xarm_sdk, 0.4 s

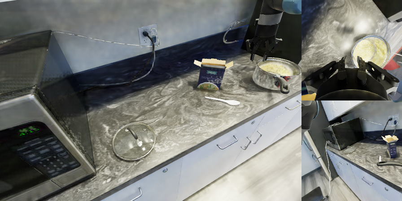R 700 -289 128, -10 -7 -99, -82 -56 13, 38. Camera 341 467 492, 68 -30 -67, -47 -88 -8
arm.set_servo_cartesian([700.3, -288.7, 127.8, 172.8, 0.0, -56.0])
arm.set_gripper_position(381)

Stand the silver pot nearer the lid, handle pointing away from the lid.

arm.set_servo_cartesian([697.8, -290.9, 109.2, 172.5, 0.5, -56.7])
arm.set_gripper_position(380)
